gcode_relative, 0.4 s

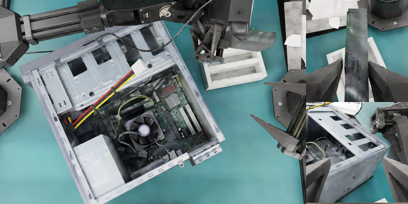R -45 -232 279, 39 92 -6, 87 -35 34, 63. L 107 -193 258, 1 -80 -61, -97 14 -19, 25. Camera -141 -4 795, 18 -1 -98, 0 -100 1

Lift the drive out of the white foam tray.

T2 G91 G1 X-47.0 Y31.8 Z16.3 A0.9 B-3.5 C-9.5 S0.0
